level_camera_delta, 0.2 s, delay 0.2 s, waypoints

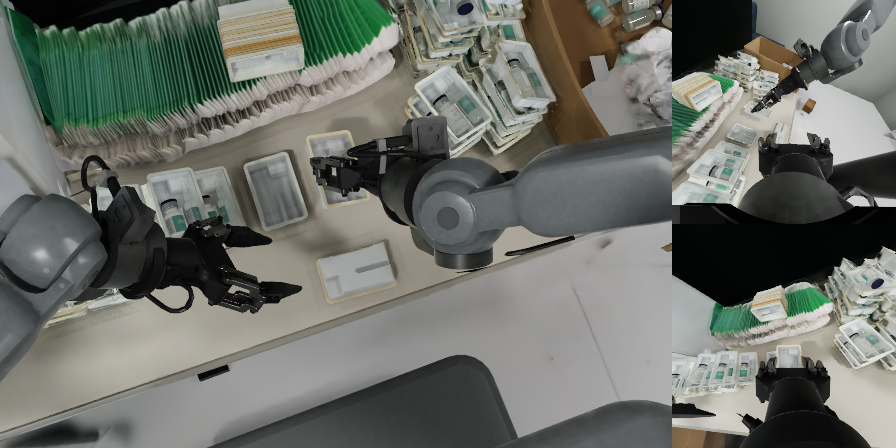R 0 1235 412, -42 80 43, 90 34 27, 59. L -62 1145 258, 72 68 13, 47 -35 -81, 75. Camera 1336, 0 97 26, 100 0 0

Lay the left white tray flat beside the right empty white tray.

R490525517506495473498 L497510501512516519501
